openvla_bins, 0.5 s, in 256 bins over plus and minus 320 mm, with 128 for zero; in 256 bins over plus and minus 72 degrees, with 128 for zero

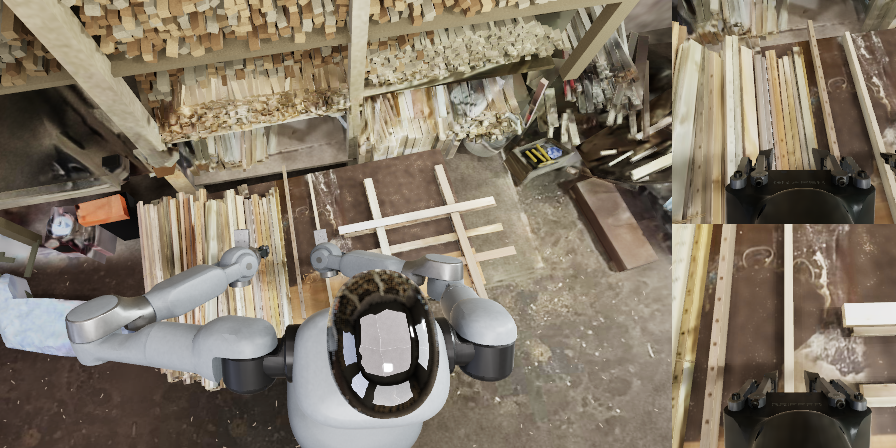R -48 109 1574, -5 2 100, 98 -17 5, 31. L -260 80 1405, -1 -10 99, 100 -5 1, 48. Camera 1579, -1 -33 -94

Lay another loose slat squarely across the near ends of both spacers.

128 128 128 128 128 128 77 128 128 128 128 128 128 122
